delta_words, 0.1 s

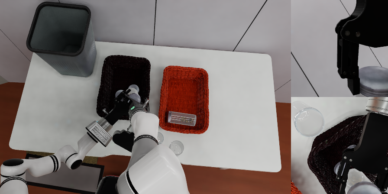R -43 880 292, -14 83 55, -83 -40 39, 53. L -52 928 324, 69 -6 72, 65 50 -58, 51. Camera 1110, 0 94 33, 100 0 0

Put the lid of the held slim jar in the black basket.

R right 1 up 10 near 7 ccw 4 tipright 2 close 17 L down 1 tipaway 0 close 17
